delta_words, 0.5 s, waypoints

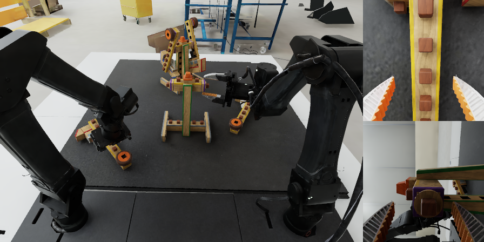R 94 345 596, -97 -1 25, -1 100 2, 64. L -244 505 476, -30 91 30, 73 2 69, 63. Camera 557, 0 64 77, 100 -1 0

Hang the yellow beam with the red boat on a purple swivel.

R left 13 down 5 away 11 tipnear 1 cw 2 L left 7 down 12 away 12 tipaway 1 open 1
